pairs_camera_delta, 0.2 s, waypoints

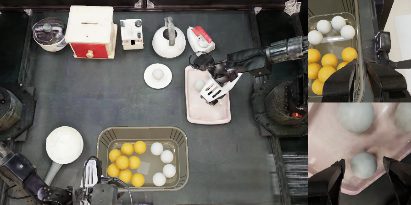R 209 -20 909, -1 36 93, 75 -61 25, 56. L -87 231 703, 69 18 70, 1 96 -27, 7. Camera 867, 1 -35 -93

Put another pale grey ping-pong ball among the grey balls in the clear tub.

R: position x=+0 y=+2 z=+1 rotation rx=-0.1 ry=+0.1 rz=+0.1 grip=+1 | L: position x=+0 y=+0 z=+0 rotation rx=+0.0 ry=+0.0 rz=-0.1 grip=-7
